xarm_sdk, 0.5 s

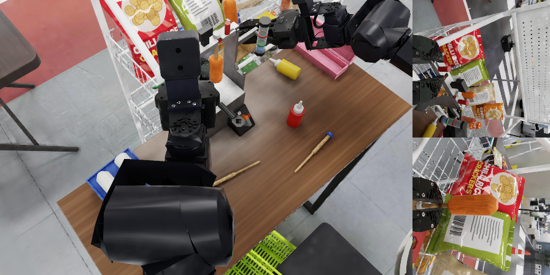R 648 -188 116, 82 40 -41, 44 -90 1, 8. L 518 69 308, 74 -56 -37, -60 -80 0, 24. Camera 178 310 774, 38 -31 -87, -65 -76 -1
right.set_servo_cartesian([648.1, -188.1, 115.9, 179.3, -65.8, 26.9])
right.set_gripper_position(74)
left.set_servo_cartesian([517.9, 69.0, 307.6, 180.0, -68.1, -37.0])
left.set_gripper_position(215)

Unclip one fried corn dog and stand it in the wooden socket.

right.set_servo_cartesian([652.8, -186.9, 107.3, 179.3, -65.9, 26.8])
right.set_gripper_position(0)
left.set_servo_cartesian([517.9, 68.9, 307.6, 179.8, -68.1, -36.9])
left.set_gripper_position(221)
